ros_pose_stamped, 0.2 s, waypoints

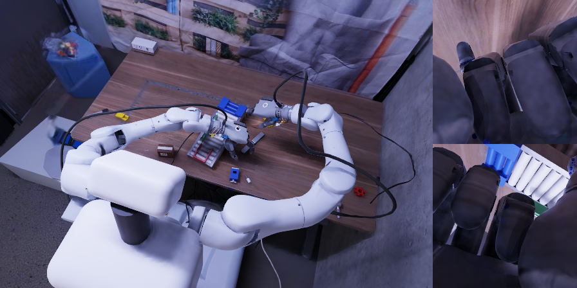R 585 -152 193, 29 14 -95, -44 -86 -26, 51, tips -56 -134 241, -52 -198 242, -19 -136 143, 4 -133 146, 21 -137 140. L 452 -138 100, 5 -18 -98, 60 -78 18, 57, tips -88 132 218, -87 201 218, -35 142 113, -14 142 110, 7 145 107. Camera -170 -242 1221, 48 18 -86, 34 -94 0
right_pose: {position: {x: 0.5845, y: -0.1517, z: 0.1927}, orientation: {x: -0.957, y: 0.242, z: -0.123, w: 0.106}}
right_gripper: {position: 0.0512}
right_thumb: {thumb_x: -0.0555, thumb_y: -0.1337, thumb_z: 0.2413}
right_index: {index_x: -0.0520, index_y: -0.1977, index_z: 0.2417}
right_middle: {middle_x: -0.0189, middle_y: -0.1355, middle_z: 0.1435}
right_ring: {ring_x: 0.0043, ring_y: -0.1326, ring_z: 0.1463}
right_little: {little_x: 0.0211, little_y: -0.1369, little_z: 0.1397}
left_pose: {position: {x: 0.4524, y: -0.1380, z: 0.1001}, orientation: {x: 0.943, y: 0.320, z: -0.006, w: 0.096}}
left_gripper: {position: 0.0566}
left_thumb: {thumb_x: -0.0876, thumb_y: 0.1324, thumb_z: 0.2176}
left_index: {index_x: -0.0872, index_y: 0.2009, index_z: 0.2176}
left_middle: {middle_x: -0.0351, middle_y: 0.1418, middle_z: 0.1135}
left_ring: {ring_x: -0.0139, ring_y: 0.1417, ring_z: 0.1096}
left_little: {little_x: 0.0071, little_y: 0.1450, little_z: 0.1071}

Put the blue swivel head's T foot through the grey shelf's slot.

right_gripper: {position: 0.0502}
right_middle: {middle_x: -0.0189, middle_y: -0.1354, middle_z: 0.1437}
left_pose: {position: {x: 0.4357, y: -0.1352, z: 0.0988}, orientation: {x: 0.967, y: 0.244, z: 0.004, w: 0.074}}
left_gripper: {position: 0.0597}
left_thumb: {thumb_x: -0.0876, thumb_y: 0.1325, thumb_z: 0.2176}
left_index: {index_x: -0.0871, index_y: 0.2007, index_z: 0.2176}
left_middle: {middle_x: -0.0351, middle_y: 0.1417, middle_z: 0.1136}
